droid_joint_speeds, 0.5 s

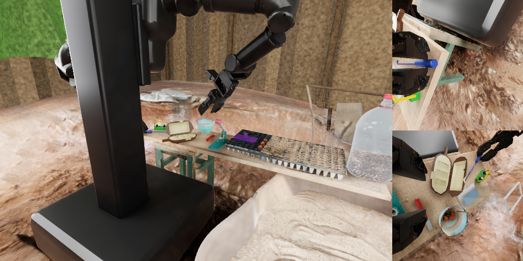R joints -45 -79 91 -131 -45 20 0, 270 -144 172, 28 59 -76, 91 -42 1, 60. L joints 33 24 7 -98 158 -3 52, 215 266 17, 28 -50 -82, 87 49 0, 17. Camera -701 -649 447, 82 48 -32, 51 -86 0

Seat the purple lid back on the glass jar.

[0.00, 0.00, 0.00, 0.00, 0.00, 0.00, 0.00, 0.27, 0.26, 0.09, 0.04, -0.79, -0.37, -0.33, 0.10, 1.00]
